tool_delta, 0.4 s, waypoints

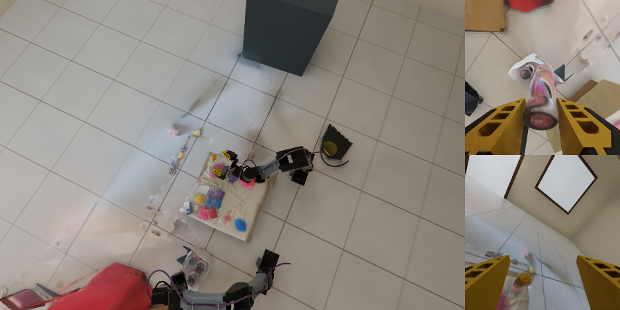R -63 1113 260, -87 -8 50, 45 -57 69, 92. L -247 1192 -325, -15 99 0, -32 -5 95, 39. Camera 1285, 1 97 25, 100 -1 0

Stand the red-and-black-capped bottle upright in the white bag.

R493497501502496493501 L497496515502496499461
